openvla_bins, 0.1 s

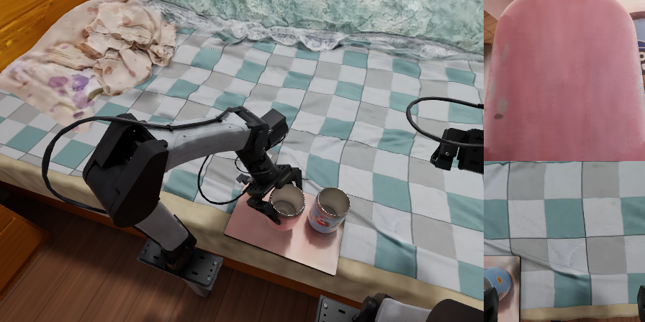R 403 7 471, 17 15 97, 94 28 -20, 98. L 106 108 615, 54 80 26, 70 -60 38, 84. Camera 699, -1 -58 -82

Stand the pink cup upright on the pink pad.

128 128 129 127 127 128 255 128 133 135 127 127 128 111
